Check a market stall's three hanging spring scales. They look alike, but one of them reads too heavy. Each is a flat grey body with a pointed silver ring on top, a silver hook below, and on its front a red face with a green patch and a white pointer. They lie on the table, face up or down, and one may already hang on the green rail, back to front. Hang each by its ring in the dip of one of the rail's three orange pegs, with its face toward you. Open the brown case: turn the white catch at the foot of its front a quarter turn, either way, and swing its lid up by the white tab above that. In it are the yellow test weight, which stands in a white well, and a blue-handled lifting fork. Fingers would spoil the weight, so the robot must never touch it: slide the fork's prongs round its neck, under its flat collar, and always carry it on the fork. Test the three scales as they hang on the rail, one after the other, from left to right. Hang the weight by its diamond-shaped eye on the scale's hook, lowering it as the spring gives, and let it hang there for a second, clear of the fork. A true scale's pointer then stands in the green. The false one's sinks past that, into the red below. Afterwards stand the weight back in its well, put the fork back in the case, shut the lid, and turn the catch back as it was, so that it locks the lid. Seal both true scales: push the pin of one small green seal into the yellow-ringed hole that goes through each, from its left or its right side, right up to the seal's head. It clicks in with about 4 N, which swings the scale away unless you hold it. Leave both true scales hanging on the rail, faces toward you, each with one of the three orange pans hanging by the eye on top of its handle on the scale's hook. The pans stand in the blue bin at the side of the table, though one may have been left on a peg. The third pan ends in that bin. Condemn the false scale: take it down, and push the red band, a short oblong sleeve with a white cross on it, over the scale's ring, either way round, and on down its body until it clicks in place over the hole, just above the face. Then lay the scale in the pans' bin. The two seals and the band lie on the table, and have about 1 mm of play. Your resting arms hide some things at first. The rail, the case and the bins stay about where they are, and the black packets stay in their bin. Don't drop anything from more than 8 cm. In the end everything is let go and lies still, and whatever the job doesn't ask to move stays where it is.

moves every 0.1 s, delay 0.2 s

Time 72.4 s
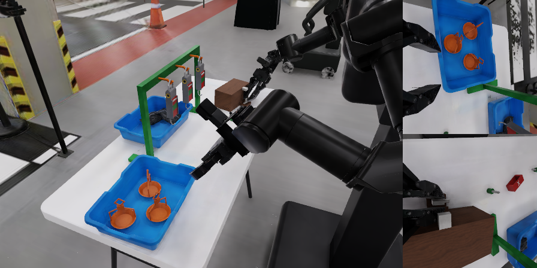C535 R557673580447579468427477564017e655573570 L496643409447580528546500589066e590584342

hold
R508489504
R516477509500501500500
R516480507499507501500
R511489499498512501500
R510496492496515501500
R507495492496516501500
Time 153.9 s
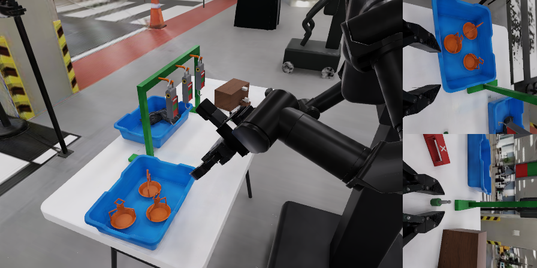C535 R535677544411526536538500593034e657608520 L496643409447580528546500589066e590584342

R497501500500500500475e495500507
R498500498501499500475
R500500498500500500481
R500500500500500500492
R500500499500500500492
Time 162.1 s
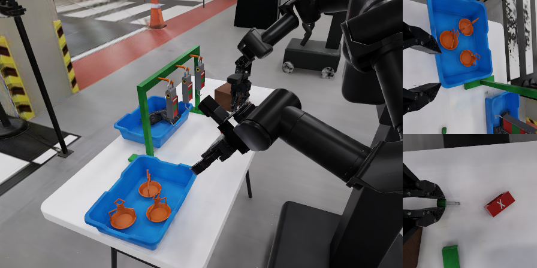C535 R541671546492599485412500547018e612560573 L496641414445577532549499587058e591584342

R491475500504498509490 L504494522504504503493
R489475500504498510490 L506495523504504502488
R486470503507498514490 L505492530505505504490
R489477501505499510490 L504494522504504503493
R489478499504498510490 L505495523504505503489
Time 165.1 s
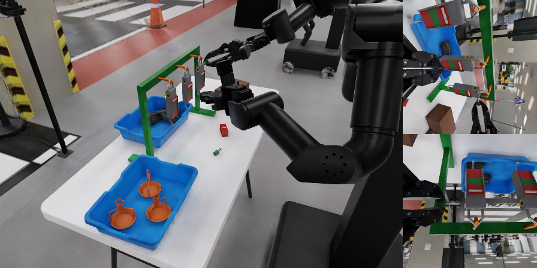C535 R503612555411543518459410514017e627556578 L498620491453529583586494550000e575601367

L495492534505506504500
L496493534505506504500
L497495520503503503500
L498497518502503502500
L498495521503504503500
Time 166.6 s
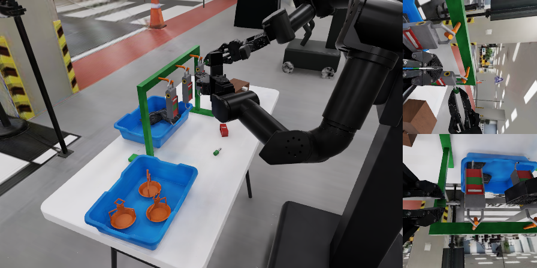C535 R503612555411543518460410514017e627556578 L495613519465510593594499535000e565606388

L499500505
L501500502
hold
hold
R499501498 L499501507
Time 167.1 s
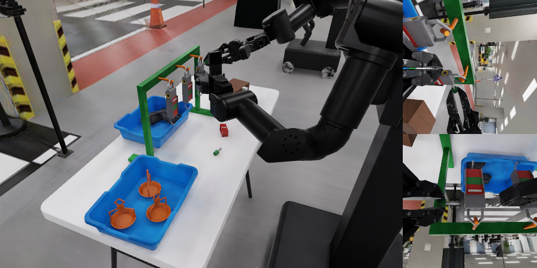C535 R503612555411543518460410514017e627556578 L494612521466509594594500534000e564605391

R499501496500499500490 L498501514
R499501496500498501490 L497500518
R500502496 L496501517
R500503497 L497501512
R499502496 L499501507
R498501494 L500500502e492496498
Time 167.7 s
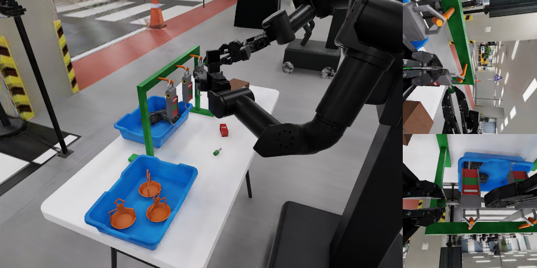C535 R502612552411542516460409514017e626556578 L493613528466509594594500534000e562605395

R498501495 Le492496496
R497501492 L500500501
R497500491 L501500503
R497500490 L500500502
R497500492 L500500501
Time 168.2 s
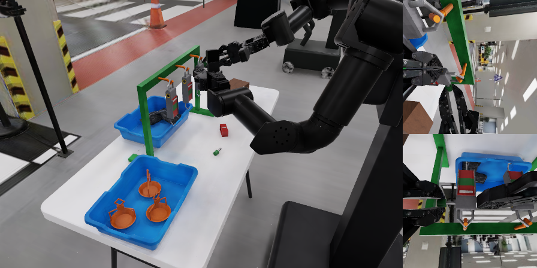C535 R501613549411542516460409513017e623558577 L493613529466509594594500534000e560604396

R498501493
R498501494 Le493496497
R498500493 Le492496496
R497500491
R498500492 L502501501
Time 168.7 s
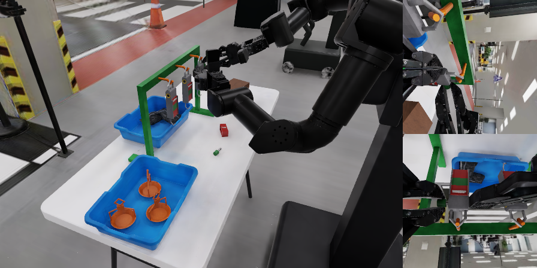C535 R500613546411542517460409513017e620559576 L493613529466509594594500534000e560604396

R499500496
R499500496
R500501496
R500501496
R500500495
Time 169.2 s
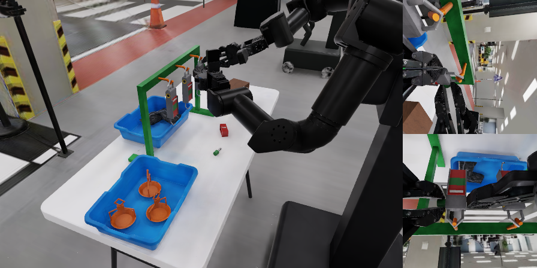C535 R499612545411542517460409513017e619559576 L493613529466509594594500534000e559604395

R500500496
R500501496
R500500496
R500500496
R500500496
R500500496
R500500496
R500500496
R500500498 L500500499
R501500501 L499500498
R501500501500499500514
R500500500500499500514
R500500501500500500511 L499499498
R499498503 L498499498
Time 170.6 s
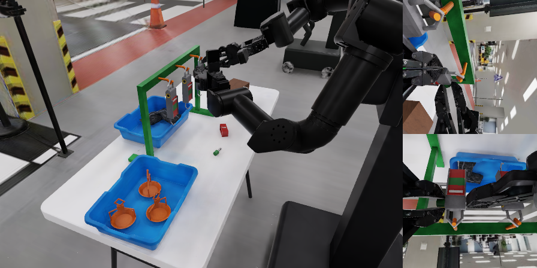C535 R500613544411542516460409513026e619559576 L493614529467509594594500533000e559603395

R499498503 L498499499
R500498503 L498499499
R500498503 L498499499
R512494503 L502498486
R524489503 L507497473
R530488502 L508502467498501501500
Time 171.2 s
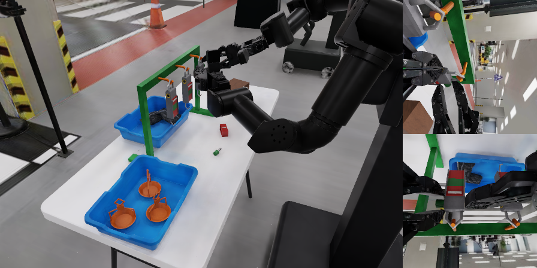C535 R500612544410542515460409514029e620559576 L494613528467509594594500533000e559603393

R530488500 L509504470496502501500
R518494501 L507511474491505501514
R506499502 L507516478487508502507
R501501503 L504519480485509503506
R501501503 L506521482485509503500
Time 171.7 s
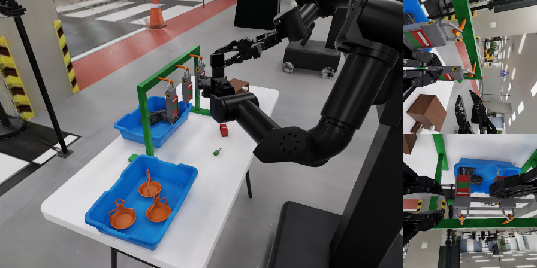C535 R511607544410541515460409514029e629556579 L498617514472518594596504528004e560600380

R501501503 L506522482484509503500
R501501503 L506522482484510503500
L505521482484510503507
L505523481484510503507
L505522482484510503509
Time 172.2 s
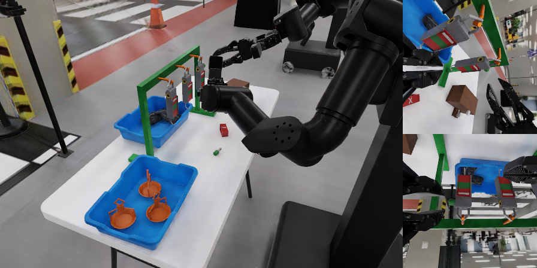C535 R511607544410542516460409514029e629555579 L502630503488547588599513506008e551591373

L504523481484509502506
L504522481484509503507
L504523480483509503505
L505523481484510502506
L504523481484510503500
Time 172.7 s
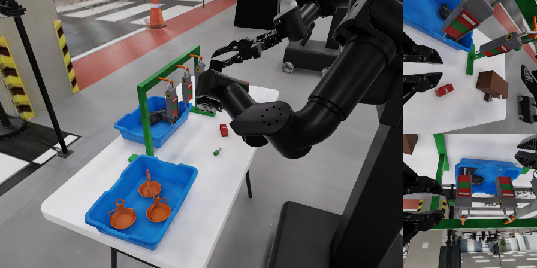C535 R511607545410542516460409514029e629555579 L505641494499568573598516486018e544585373

L503525479483509503506
L505524481484509502505
L505523481484509502506
L505524480483510503500
L502514489490506502500
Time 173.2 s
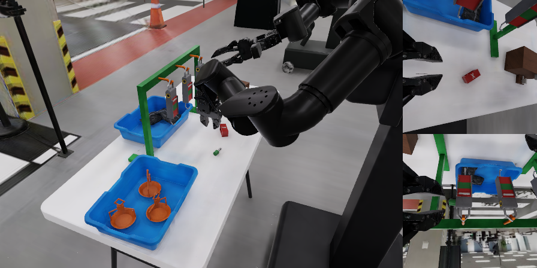C535 R511607545410542516460409514029e629555579 L508654482508588547592511463027e537580378

L502512490492504501505
L501514486490505502500
L503515487490506502500
L501509493494503501500
L500507494495502501500
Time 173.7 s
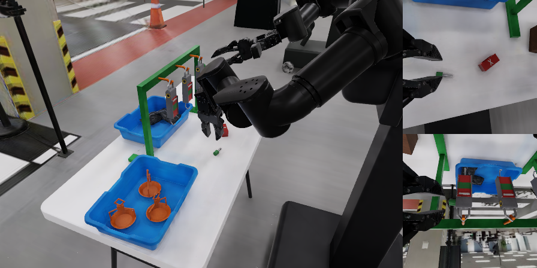C535 R511607545410542516460409514029e629555579 L510662476509595529587506451033e534577383

L500507493495503501500
L501507493495503501500
L500506494495503501500
L500506494495503500500
L499506494496502501500
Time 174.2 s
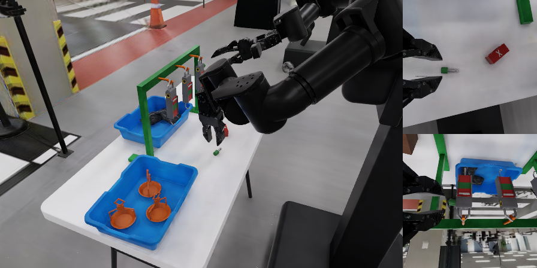C535 R511607545410542516460409514030e629555579 L511665473510597521585503447033e532577386

L499506494496502501500
L500505496497502500500
L499502498
hold
hold
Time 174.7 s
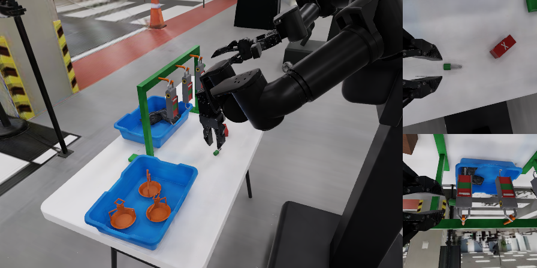C535 R511607545410542516460409514030e629555579 L512668471510598515583500444033e532577389

hold
L499510501
L500518503
L503518503500499500500
L502515502
L501513502
L501511502
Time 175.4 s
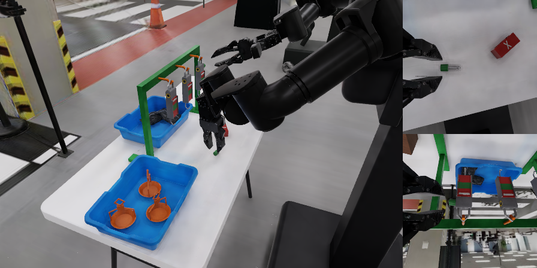C535 R511607545410542516460409514030e629555579 L512674473509598515583500444033e533579391

L501509501
L501508501
L501508501
L501507501
L500506501
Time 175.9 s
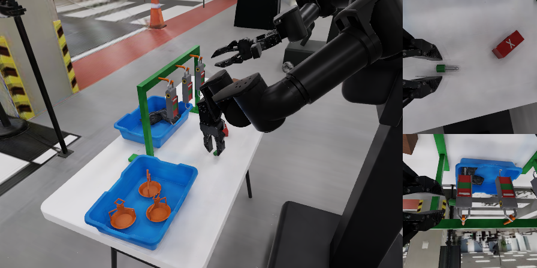C535 R511607545410542516460409514030e629555579 L512678474509598515583500444033e534581393

L500505501
L501504500500500500476
L501502500500500500476
L500501500500500500483
L500501500500500500492
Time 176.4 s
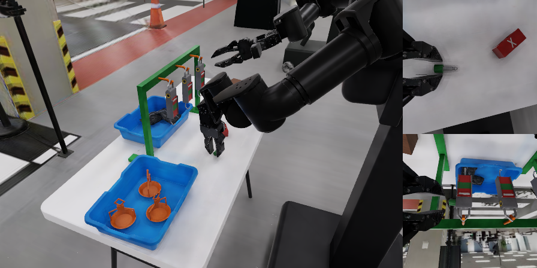C535 R511607545410542516460409514030e629555579 L512680474510598515583500444022e534581394

L500501500500500500492
L500501500500500500492
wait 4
R499501496495499500495 L499486500
R498502491490499500495 L499471500500499501490
R498500492488499501500 L497462502
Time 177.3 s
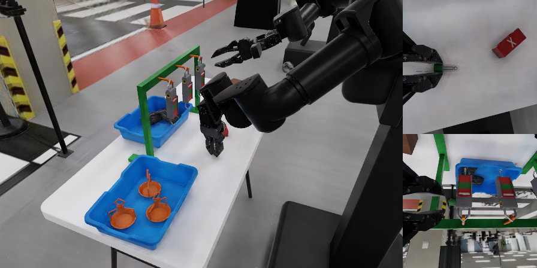C535 R511608544411543514460410516029e630555579 L513678473510598514583500444018e534580393

R497500489486499501493 L494462505504499506490
R497501490485500501494 L488463506507499511490
R497500492489499502495 L493475504505499508490
R498501493489499501492 L491475505506499510490
R498503489485499501494 L486470505508498514490
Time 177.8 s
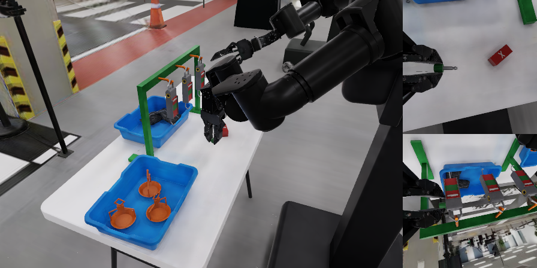C535 R510608538410543502461415536020e634556579 L509662474499598520584512447018e532576386

R498501493490500501500 L492478504506499509490
R498502495490500500494 L494479504506499509490
R497501488484499501494 L487471504508497513490
R497501494490500501500 L492479503505498509490
R497503495490500501500 L492479504505499509490
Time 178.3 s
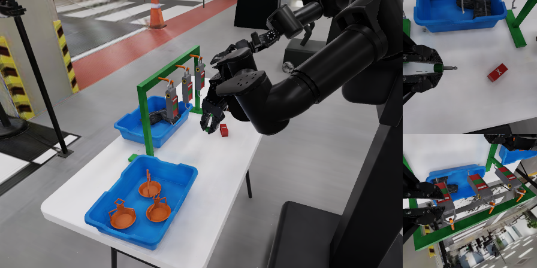C535 R509609533410542492460425552012e636556579 L503650476479593530581534451018e532574381

R495502489484499501500 L487471504508498513490
R496503494490499500500 L493480502506499509490
R495502494490499501492 L493480503505499509490
R493501488484499501492 L487471504507497513490
R496504494490500500500 L493480503505498509490
